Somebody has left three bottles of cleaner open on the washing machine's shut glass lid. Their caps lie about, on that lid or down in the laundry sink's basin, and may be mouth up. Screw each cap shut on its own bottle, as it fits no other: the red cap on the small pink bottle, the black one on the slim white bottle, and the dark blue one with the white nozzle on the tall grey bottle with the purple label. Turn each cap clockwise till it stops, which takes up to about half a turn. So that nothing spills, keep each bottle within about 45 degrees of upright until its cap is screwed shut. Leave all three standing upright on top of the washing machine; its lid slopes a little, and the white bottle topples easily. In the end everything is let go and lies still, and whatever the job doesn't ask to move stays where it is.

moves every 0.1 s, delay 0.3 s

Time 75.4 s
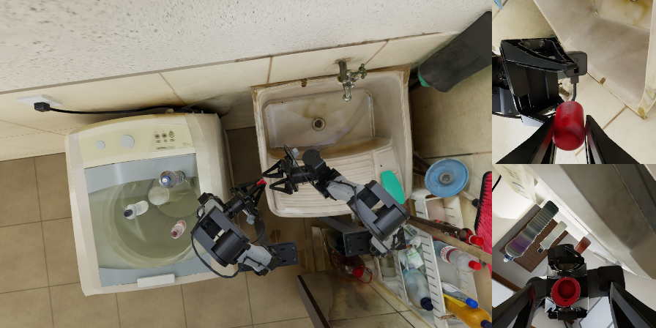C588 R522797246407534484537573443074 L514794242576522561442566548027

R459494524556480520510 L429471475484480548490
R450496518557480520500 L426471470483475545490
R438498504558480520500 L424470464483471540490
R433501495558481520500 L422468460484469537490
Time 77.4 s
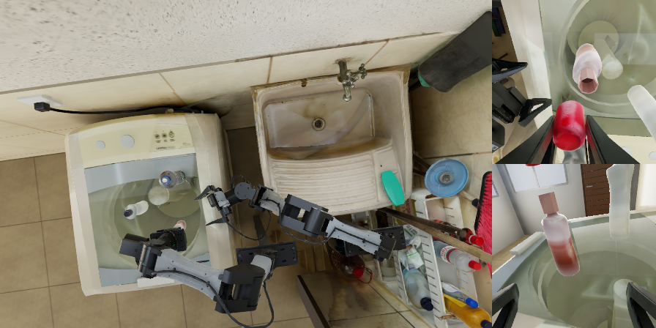C588 R460810212411506456457510590096 L444782201507599510401508487028

R496500496506501505500 L484493496496502508490
R497500500504501504500 L484493497496502508490
R498500501502501503500 L486495498497502507490
R498500501501501503500 L489496499499502506490
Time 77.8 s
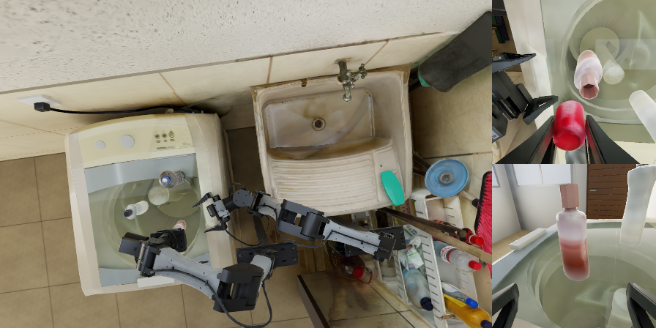C588 R458811207411505455455500589096 L444782200507599507401508487028

R498500501501501503500 L492497500500501504490
R498500501501501503500 L495498500
L497498500
L498499500
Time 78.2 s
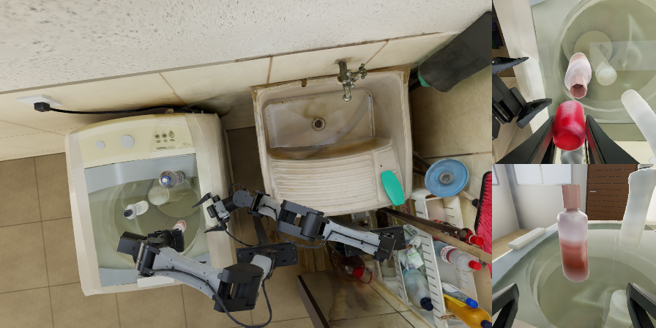C588 R458811208411505455455498589096 L441781199503600504401503489028

hold
hold
hold
hold
